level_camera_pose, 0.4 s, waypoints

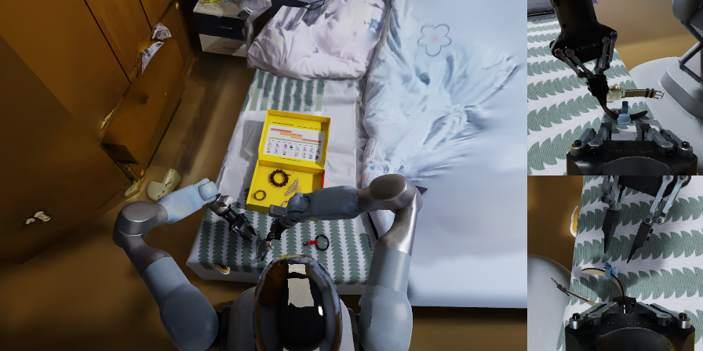R -13 1227 376, -41 90 -14, 6 17 98, 3. L -75 1205 378, 62 64 -46, -51 -12 -85, 34. Camera 1267, -2 87 50, 100 2 0
R497807344459590486506517598003 L481801344562564454449488415034

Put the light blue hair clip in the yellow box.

R497807344458590486505517598000 L483804342562563454449489415036
